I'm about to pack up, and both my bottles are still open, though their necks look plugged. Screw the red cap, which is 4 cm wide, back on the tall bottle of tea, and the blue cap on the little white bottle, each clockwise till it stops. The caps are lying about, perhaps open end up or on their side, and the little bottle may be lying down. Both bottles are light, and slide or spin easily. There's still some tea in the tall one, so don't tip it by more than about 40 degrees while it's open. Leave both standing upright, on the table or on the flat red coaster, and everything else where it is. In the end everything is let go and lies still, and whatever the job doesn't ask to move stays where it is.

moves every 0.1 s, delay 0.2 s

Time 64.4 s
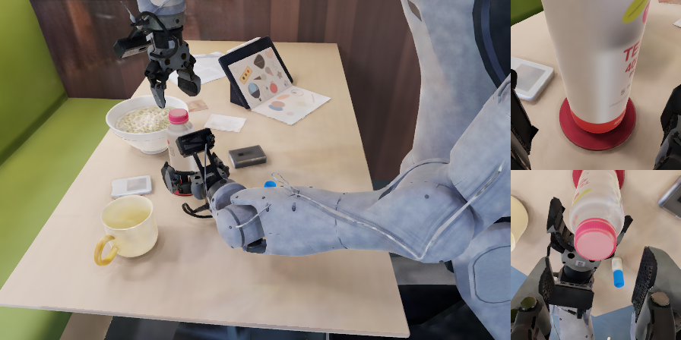C537 R459590437500600498567501575068e523493472 L463629431445511583583501556107e559583342

R498471509e511475494 L514494480
R498481507 L512491484
R500489504 L511486487
R500491503e505487490 L509486488
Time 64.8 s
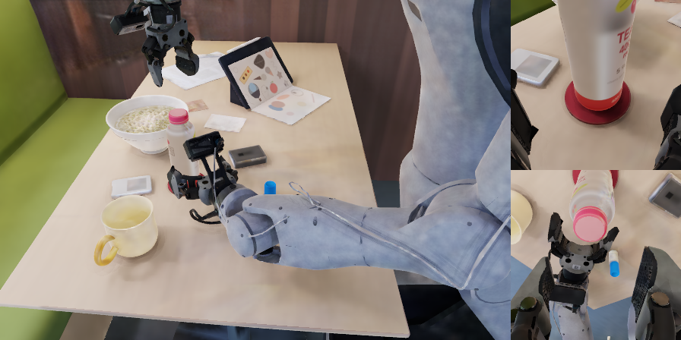C537 R459582440500600499567501574068e526487470 L468625425445511583583500556107e566585336

R500492503e505486486 L508490490
R499493504 L506493492
R499496502 L504497495
R500498500 L503497496
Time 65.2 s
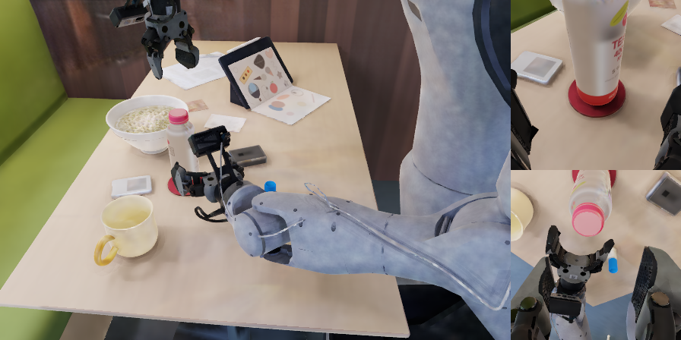C537 R459579441500600499567501575068e527483467 L470620421445511583583501556107e571586331

Re504492484 L503496496
Re504490480 L503495495
R499498503 L504496496
L504497496
